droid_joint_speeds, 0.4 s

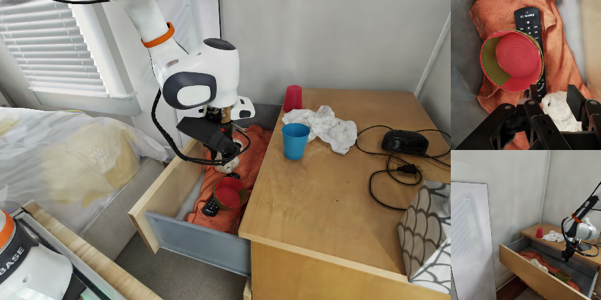R joints -14 25 3 -135 27 161 -33, 490 -82 -13, 5 17 -98, 7 98 17, 38. Camera 59 -421 423, 65 47 -59, 53 -85 -9

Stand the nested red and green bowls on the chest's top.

[-0.04, 0.19, 0.05, 0.10, 0.00, 0.05, -0.13, 0.57]
